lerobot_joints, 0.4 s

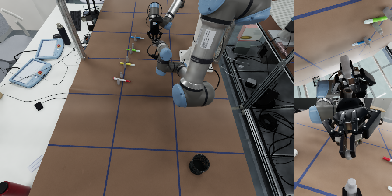R joints 29 -67 85 -7 120 -11, 356 -63 138, -4 82 -58, 97 18 18, 20. L joints -20 -117 -85 -184 -98 -167, 330 -14 193, 15 -93 -32, 91 0 42, 15. Camera 383 1114 1006, 2 -57 -82, -100 -3 0
{"right_j1.pos": 28.9, "right_j2.pos": -66.6, "right_j3.pos": 85.1, "right_j4.pos": -7.2, "right_j5.pos": 119.8, "right_j6.pos": -10.7, "right_grip.pos": 22, "left_j1.pos": -19.9, "left_j2.pos": -117.2, "left_j3.pos": -85.4, "left_j4.pos": -183.9, "left_j5.pos": -98.4, "left_j6.pos": -167.4, "left_grip.pos": 17}

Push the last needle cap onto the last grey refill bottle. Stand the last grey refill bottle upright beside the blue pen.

{"right_j1.pos": 30.5, "right_j2.pos": -60.5, "right_j3.pos": 73.5, "right_j4.pos": 10.6, "right_j5.pos": 123.9, "right_j6.pos": 2.3, "right_grip.pos": 0, "left_j1.pos": -19.8, "left_j2.pos": -121.3, "left_j3.pos": -77.9, "left_j4.pos": -196.9, "left_j5.pos": -96.5, "left_j6.pos": -182.0, "left_grip.pos": 0}
